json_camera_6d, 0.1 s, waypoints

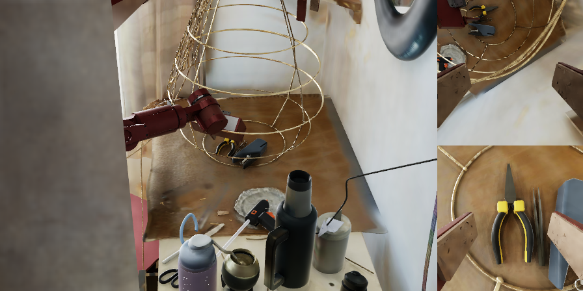R 21 -23 1861, 24 32 91, 92 23 -32, 63. L 232 -351 1707, -2 83 56, 52 -47 72, 74. Camera 1084, 0 -82 -57
{"right": {"position": [0.021, -0.023, 1.861], "rotation": [0.312, -0.918, 0.244, 0.919, 0.226, -0.321], "gripper": 0.063}, "left": {"position": [0.232, -0.351, 1.707], "rotation": [-0.856, -0.301, 0.419, 0.516, -0.472, 0.715], "gripper": 0.074}}

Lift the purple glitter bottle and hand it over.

{"right": {"position": [0.027, -0.035, 1.853], "rotation": [0.296, -0.935, 0.197, 0.928, 0.232, -0.293], "gripper": 0.064}, "left": {"position": [0.232, -0.351, 1.707], "rotation": [-0.857, -0.302, 0.419, 0.516, -0.472, 0.715], "gripper": 0.074}}
